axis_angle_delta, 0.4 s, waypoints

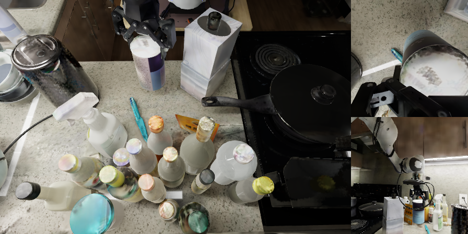R 561 -128 218, 3 0 -100, 34 94 1, 86. Camera 936 -54 592, -45 0 -90, 0 100 0

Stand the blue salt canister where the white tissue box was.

position: -4.5 -2.5 -7.8; rotation: 0.29 0.93 0.22 2.0; gripper: 4.6
